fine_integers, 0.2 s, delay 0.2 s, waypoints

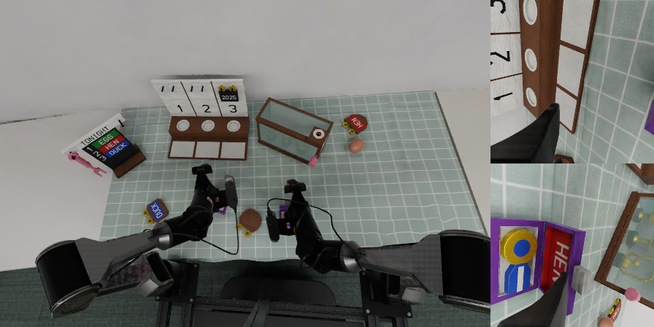R 209 -64 111, 74 12 -66, 65 13 75, 100. L 261 189 107, 70 10 -71, -71 -8 -70, 100. Camera 0 0 850, 39 10 -91, 2 -100 -9
20925,-6390,11071,15673,18889,8304,9980,26060,18921,10746,-18449,16367,-6535,9977

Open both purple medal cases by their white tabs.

23634,-6122,11322,15710,18860,8584,9980,28767,17643,10954,-18518,16420,-6817,9980
